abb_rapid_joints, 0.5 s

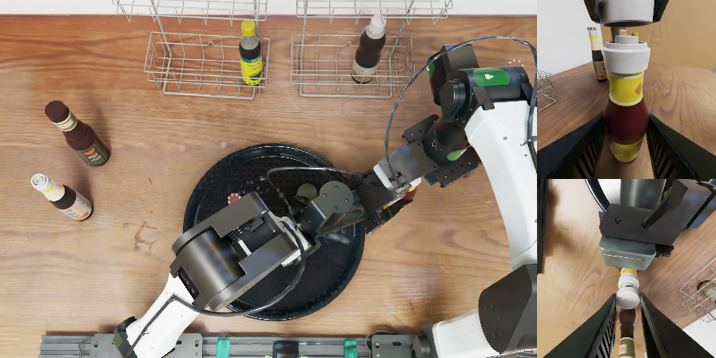R joints 5 96 88 -83 -1 -117, 295 -223 192, -2 0 -100, 86 51 -2, 30. L joints -55 129 55 63 14 2, 291 -214 93, 37 -91 -18, -93 -37 0, 48. Camera 28 30 896, 34 1 -94, 0 -100 0
T_ROB_R: MoveAbsJ [5.0,96.5,87.7,-82.6,-0.5,-116.6], vmax, fine, tool0;
T_ROB_R: g_MoveTo 29.5;
T_ROB_L: MoveAbsJ [-54.7,129.2,55.4,63.4,14.1,2.4], vmax, fine, tool0;
T_ROB_L: g_MoveTo 47.6;

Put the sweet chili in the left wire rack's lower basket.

T_ROB_R: MoveAbsJ [5.9,94.7,87.1,-81.8,-0.5,-116.7], vmax, fine, tool0;
T_ROB_R: g_MoveTo 26.0;
T_ROB_L: g_MoveTo 3.1;
